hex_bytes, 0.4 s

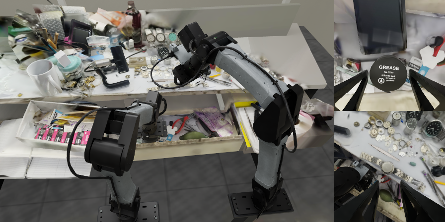R 55 560 615, -31 86 40, 78 -1 62, 46. L -68 786 521, -2 96 27, 100 0 7, 88. Camera 812, 0 77 64, 100 0 0

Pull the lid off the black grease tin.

8028058048057FF809896800800800800800800197
